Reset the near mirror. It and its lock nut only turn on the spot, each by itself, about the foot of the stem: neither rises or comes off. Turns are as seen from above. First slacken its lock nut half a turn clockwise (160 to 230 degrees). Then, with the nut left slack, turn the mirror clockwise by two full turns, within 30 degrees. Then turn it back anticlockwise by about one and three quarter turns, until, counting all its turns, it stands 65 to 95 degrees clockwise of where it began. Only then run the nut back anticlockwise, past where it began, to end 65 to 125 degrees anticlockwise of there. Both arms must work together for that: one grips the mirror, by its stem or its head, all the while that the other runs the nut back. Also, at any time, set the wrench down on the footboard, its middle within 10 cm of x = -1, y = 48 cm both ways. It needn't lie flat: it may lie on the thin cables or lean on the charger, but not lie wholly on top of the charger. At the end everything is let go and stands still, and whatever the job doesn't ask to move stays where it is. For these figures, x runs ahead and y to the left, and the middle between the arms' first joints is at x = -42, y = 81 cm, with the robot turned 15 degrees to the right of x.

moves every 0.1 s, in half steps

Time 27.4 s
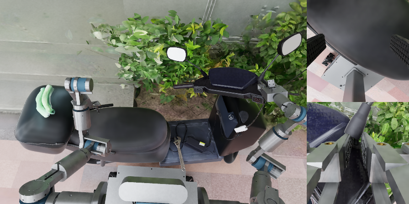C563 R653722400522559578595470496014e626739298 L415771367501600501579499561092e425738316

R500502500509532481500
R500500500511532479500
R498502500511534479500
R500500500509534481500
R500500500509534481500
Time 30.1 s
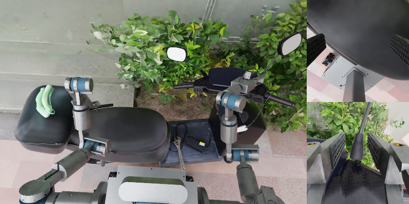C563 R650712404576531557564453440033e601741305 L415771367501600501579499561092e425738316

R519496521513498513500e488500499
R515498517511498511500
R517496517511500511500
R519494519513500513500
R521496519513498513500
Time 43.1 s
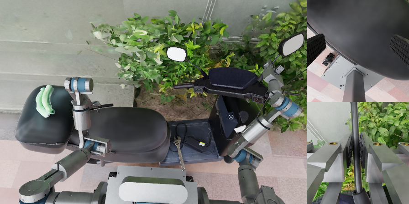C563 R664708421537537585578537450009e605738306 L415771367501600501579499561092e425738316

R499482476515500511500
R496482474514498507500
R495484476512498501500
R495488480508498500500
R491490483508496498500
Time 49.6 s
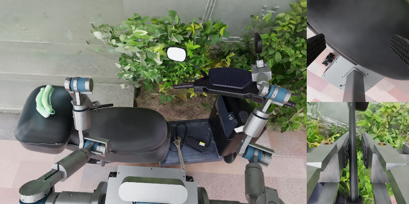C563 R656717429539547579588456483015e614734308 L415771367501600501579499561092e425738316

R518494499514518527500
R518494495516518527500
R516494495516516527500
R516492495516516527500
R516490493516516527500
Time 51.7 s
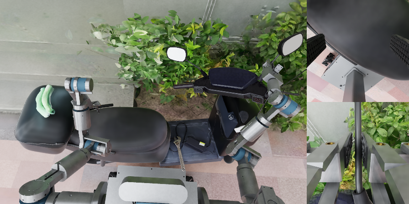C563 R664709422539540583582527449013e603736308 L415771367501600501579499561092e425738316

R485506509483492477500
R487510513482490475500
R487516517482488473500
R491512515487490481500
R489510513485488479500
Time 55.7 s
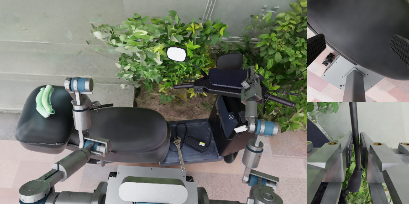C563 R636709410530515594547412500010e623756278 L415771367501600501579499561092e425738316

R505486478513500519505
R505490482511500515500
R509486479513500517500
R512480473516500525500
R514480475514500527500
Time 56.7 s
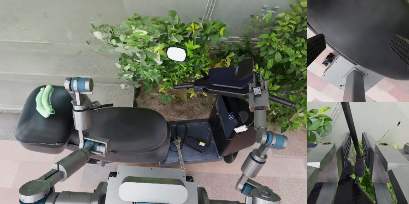C563 R641704401525508596582446483017e615762271 L415771367501600501579499561092e425738316

R523484487514502535500
R521490491512502535500
R522492495510504535500
R522492499508504536500
R524492501508502536500
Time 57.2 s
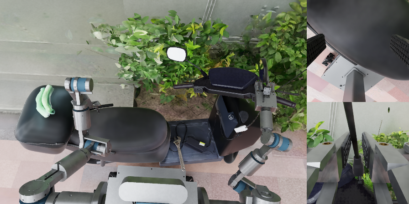C563 R646701399526507596595480476017e608761275 L415771367501600501579499561092e425738316

R524494502508504536500
R524494504508504536500
R525496508506504534500
R525496510504506534500
R521496515502508534491
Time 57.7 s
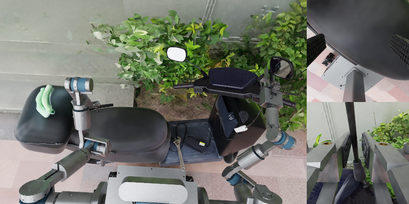C563 R652699401527510596595514471014e601757285 L415771367501600501579499561092e425738316

R521496519502508534491
R513498513501504520495e496482526
R513500513499504514500e503484522
R519502517497506518500
R519502519497508520500
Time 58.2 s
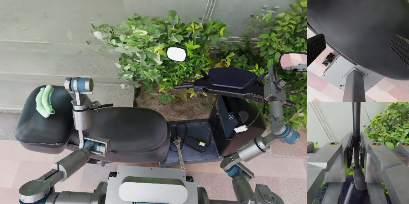C563 R658699405531517594587534465008e599751294 L415771367501600501579499561092e425738316

R513502515499506514500
R509504513497504508500
R509506515494504506500
R511504515494504506500
R509504515494502504500
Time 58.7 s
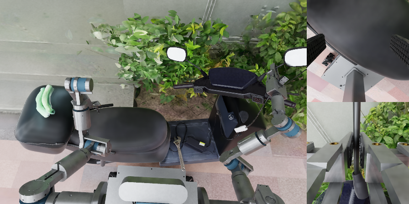C563 R661700409533523591582541460008e597745300 L415771367501600501579499561092e425738316

R507504514496502502500
R507504512496502502500
R504504508496502502500
R504504508496502500500
R503504510496500498500
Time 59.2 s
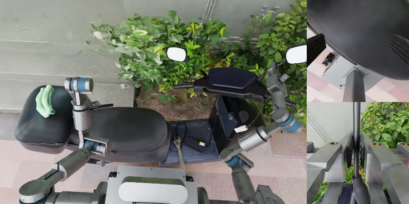C563 R663702411534527590579543457008e597742303 L415771367501600501579499561092e425738316

R503504510496500496500
R502504508496500496500
R500504506496500496500
R500504506496500496500
R500504506
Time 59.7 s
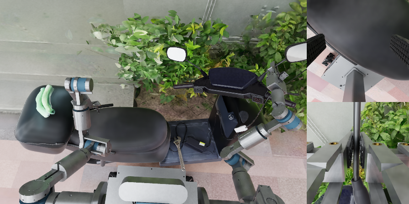C563 R663703413536529589579542455009e598741304 L415771367501600501579499561092e425738316

R502504506496500496500e514498501
R502504504e514496501
R500502504496498496500
R500502504
R500502504496500496500
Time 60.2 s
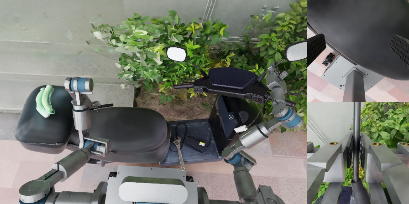C563 R664703414536531588579541454009e599740305 L415771367501600501579499561092e425738316

R500504504
R500502506
R502502506496500496500
R502504504
R500502504e514498499
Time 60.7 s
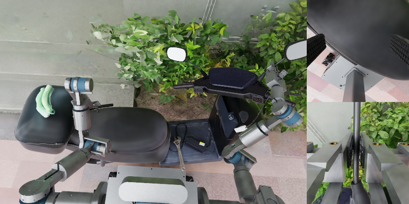C563 R664704415537532587578540452009e600739305 L415771367501600501579499561092e425738316

R500502504496498498500e514498499
hold
hold
hold
hold
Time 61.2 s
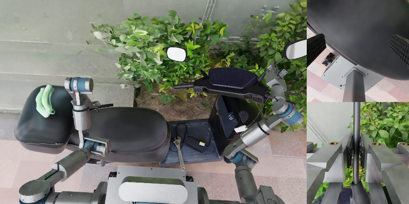C563 R664704416536534587578540452008e601738306 L415771367501600501579499561092e425738316

hold
R499506510494498492500
R497514520487498487500
R496516524485498487500
R495514522485498489500
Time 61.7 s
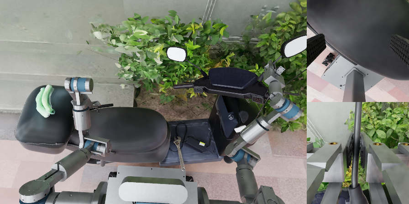C563 R664707420539538584582528450009e602737307 L415771367501600501579499561092e425738316

R493512520485496487506
R489512521485494483506
R487512523487494483505
R493508512493496490500
R493510510489492487500e518498499
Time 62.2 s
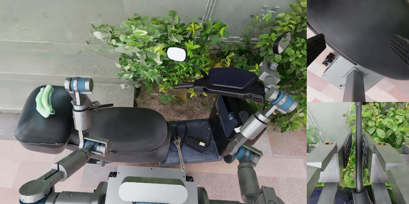C563 R662711424539543581588510453015e604734309 L415771367501600501579499561092e425738316

R489516515483488477500e524496501
R495510510489494485500
R495510508489492483500
R491512511484488475500
R489516511484486473500
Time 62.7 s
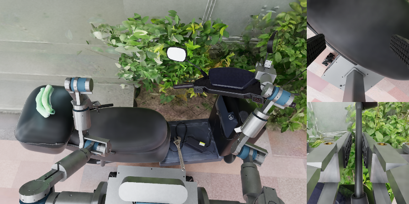C563 R659714427541545579591484463015e608734309 L415771367501600501579499561092e425738316

R489514511484484473500
R489514509482484471500
R488510507484484471500
R486510505486484471500
R486508503486484471500
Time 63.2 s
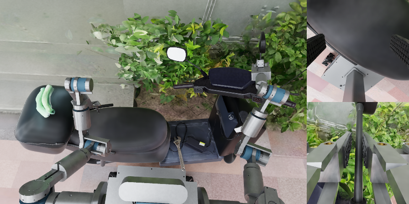C563 R656716429541545579587454482015e612735308 L415771367501600501579499561092e425738316

R486508501486484471500
R486508501486482471500
R486508499486482471500
R484506499488484471500e504508494
R482504497488484471500e501510492
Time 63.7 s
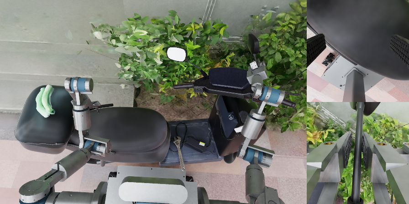C563 R652717429541543580571429502015e616737305 L415771367501600501579499561092e425738316

R482502495488482471500
R482498493490482471492
R481496491492482470492
R479494489496484474495
R479494487499486476500
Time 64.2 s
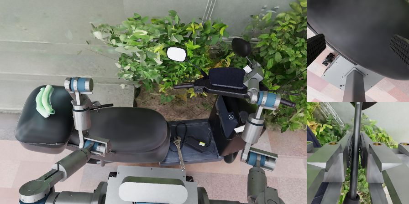C563 R646717428539539584548414518009e619740301 L415771367501600501579499561092e425738316

R481494485499488478500
R481492483501490484500e501522480
R483490481505492488500e499524476
R483492481507494490500
R483492481505494490500
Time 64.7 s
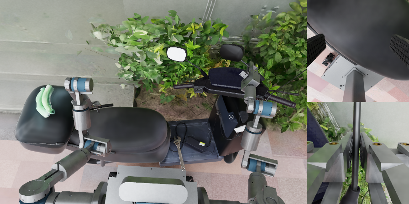C563 R641715423536531588534408519009e621746294 L415771367501600501579499561092e425738316

R487490479508494494500
R489488477510496499500
R491488477510496501500
R491488477510496499500
R493488476512498505500
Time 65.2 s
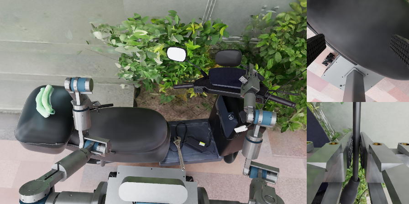C563 R637712417533523592533406511009e623751287 L415771367501600501579499561092e425738316

R495488476513500511500
R496488474513500511500
R498486474515500515500
R500488474515500519500
R500488474515500521500
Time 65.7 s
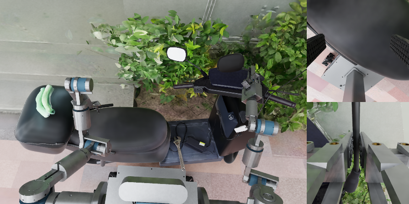C563 R637708411530515594543410500008e623756279 L415771367501600501579499561092e425738316

R503494484509500513500
R505490482509500517507
R508484475516502527507
R512482471518502531505
R514482473516500533500
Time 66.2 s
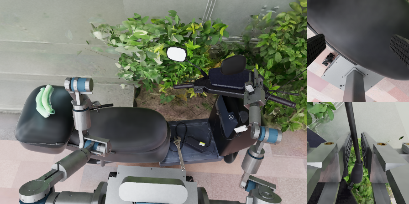C563 R637706405527511596562422491015e620760273 L415771367501600501579499561092e425738316

R517482477516500535500
R521482481516502535500
R515488487509502521500
R515488489509502523500
R519486487514502535500
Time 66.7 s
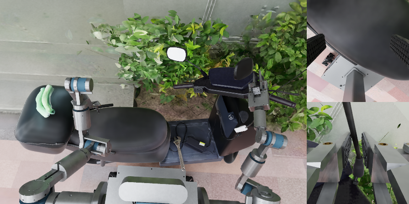C563 R640704401525508596580442484016e615762271 L415771367501600501579499561092e425738316

R521488487514502539500
R523488489512502537500
R524490493512504539500
R522492497510504539500
R522492501508504538500e483492523
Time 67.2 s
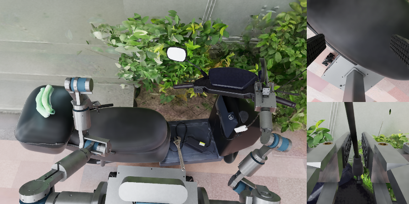C563 R646701399526507596594475477016e608762274 L415771367501600501579499561092e425738316

R522492503508504536500e487492523
R516496501505502524500
R516496501505502520500
R516498503505504524500
R516498505505504524500
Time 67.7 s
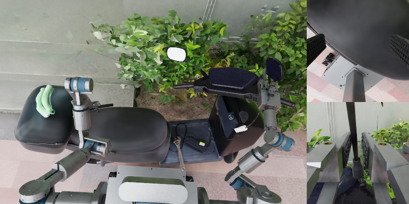C563 R650700400526508596596497474016e605760279 L415771367501600501579499561092e425738316

R512498503503502516500
R510498503501502516500
R510498505501504518500
R512498505503504516500
R510498505503502516500
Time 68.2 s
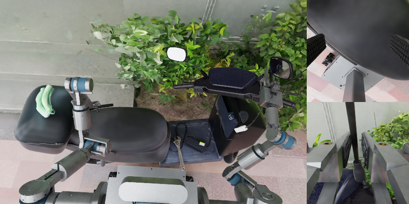C563 R652699401527510596595511472016e602758284 L415771367501600501579499561092e425738316

R510498503503502516500
R508500501501502510500
R506500504500502508491
R506500504500504508491
R506500504500504508495
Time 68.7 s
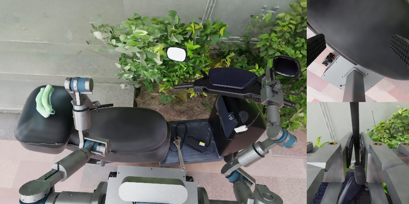C563 R653699402528511595594518470009e600756287 L415771367501600501579499561092e425738316

R506500504501502510500e506496506
R506500504500502508500e510496503
R506500502500502508500
R504502502500502508500
R504500504500502508500
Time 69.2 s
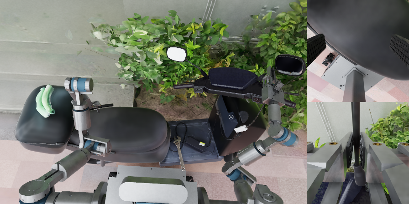C563 R654699403529513595592522469009e601755289 L415771367501600501579499561092e425738316

R506500504500502508500
R506500504500502508500
R504500504502502508500
R504500504502502508500
R504502504501502510500
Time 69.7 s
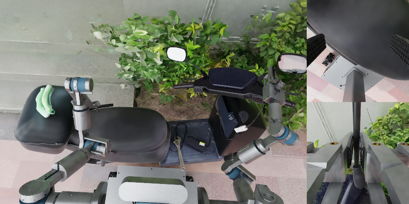C563 R656699404530514594591526468008e600753290 L415771367501600501579499561092e425738316

R504500502500502508500
hold
hold
hold
hold
R490500497501502488507
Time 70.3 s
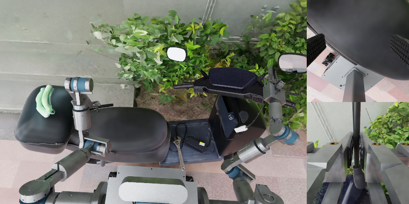C563 R656699404531514594590528467008e600753290 L415771367501600501579499561092e425738316

R479498491502504472507
R473502488500504468506
R473504488498502470500
R475502490498502474500
R474504494498504472500
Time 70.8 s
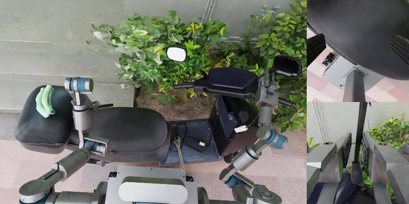C563 R652699401537505593593505462015e598760280 L415771367501600501579499561092e425738316

R472506494496504468500
R478506495495502476500
R478508499494504474500
R476508499492506466500
R482508499495502478500
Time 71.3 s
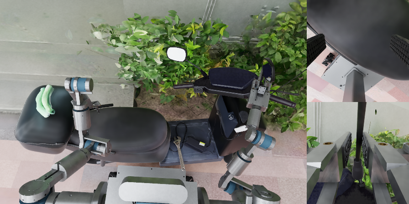C563 R646700400541499591589481460016e596764273 L415771367501600501579499561092e425738316

R484508499495504478500
R484508499492506470500
R486508501493504478500
R488508503493504480500
R488508503490506475500
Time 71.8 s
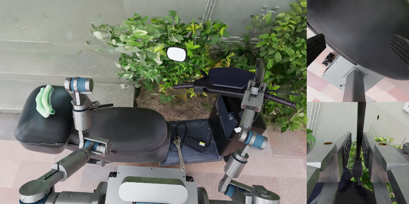C563 R643701400545496589582461457016e595765270 L415771367501600501579499561092e425738316

R488508503491506477500
R488506505493506480500
R490506507493506480500
R493508508491506481500
R494506506493504484500
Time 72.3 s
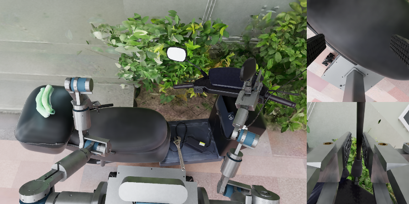C563 R640703401549494587571445457016e593766269 L415771367501600501579499561092e425738316

R494506504493504486500
R494506504493504486500
R494504506493504486500
R496504506493504488500
R496504504495504488500
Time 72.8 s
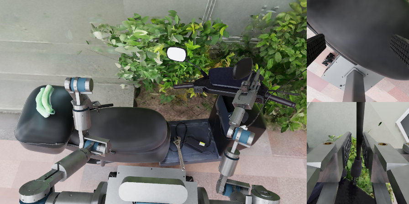C563 R639704403551493586563435457016e592766269 L415771367501600501579499561092e425738316

R496504504495502490500
R496502504496502494500
R498502504498502494500
R498504504498502492500
R498504502496502492500
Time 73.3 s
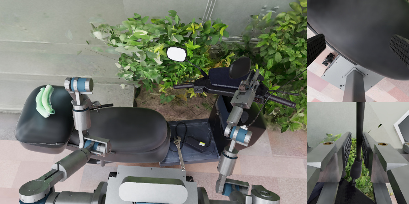C563 R638705404552492585559431458016e592766270 L415771367501600501579499561092e425738316

R498502502496502492500
R498504504496502492500
R498504504496504492500
R498502504496504492500
R498504504496502494500
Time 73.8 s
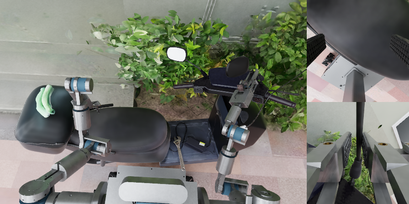C563 R638705404554492584553426458016e591765270 L415771367501600501579499561092e425738316

R498504504496502494500
R498504504496502492500
R498502502496502494500
hold
hold
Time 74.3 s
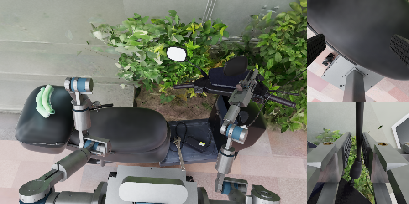C563 R638706405555492583551424460016e591765271 L415771367501600501579499561092e425738317

hold
hold
L502498506e500500500
L507496522506504500500e500498502
L517490545514510501500e500496504
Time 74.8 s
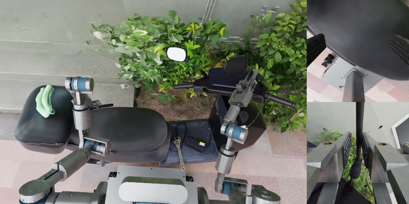C563 R638706405555492583550423460016e591765271 L416771370501600504580497559092e425738317

L530484566518514501500e500492508
L543476585524518501500e501486512
L557466603528522498500e501484512
L575456612532524498500e501480516
L593444616536526496500e501480516
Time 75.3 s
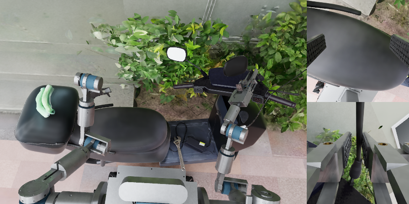C563 R638706405555492583550423460016e591765271 L432762395505596529590483540092e426734320

L614434617538530496500e501478516
L633424614540534494500e501476518
L651416603539536490500e501474518
L668410588539536488500e501472518
L683404569539536488500e501470518
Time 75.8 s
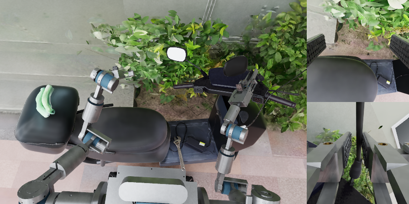C563 R638706405555492583550423460016e591765271 L471741422526578556594467501092e426727325

L691402548537538486500e503468518
L696404528533538482500e503468518
L695406506531538480500e503468516
L691410484529538480500e505468516
L684418466525536480500e505466514
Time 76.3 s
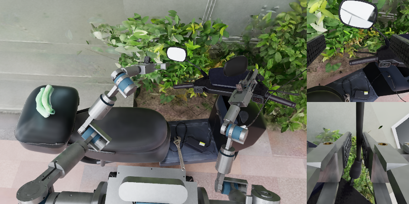C563 R638706405555492583550423460016e591765271 L522716424559553561581458459092e427719329

L674424455521534479500e505466514
L657430444519532479500e505468512
L642438439515528479500e505470512
L626446436513526479500e505470510
L608452437511524481500e504472508
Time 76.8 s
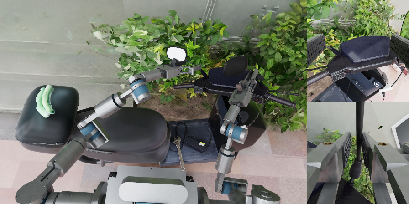C563 R638706405555492583550423460016e591765271 L561700409582531548557452433092e428711332

L592458440507522482500e504474508
L579462445505518484500e504476506
L563470450505516486500e504480506
L551474457505514486500e502484504
L542478465503510488500e502486504
